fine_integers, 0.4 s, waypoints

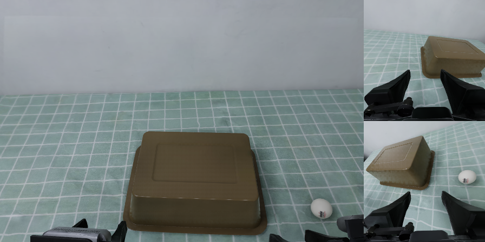R 166 -167 71, 69 33 -65, 18 -94 -29, 69. L 180 167 97, 88 -18 -43, -13 -98 15, 69. Camera 10 21 547, 68 1 -73, 0 -100 -2
16618,-16701,7079,-25792,-760,-10928,6939,18026,16708,9714,25056,-445,15456,6933

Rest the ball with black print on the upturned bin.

17491,-19835,8349,-25458,-2359,-10929,7011,18130,17478,9590,25232,-669,15521,6960
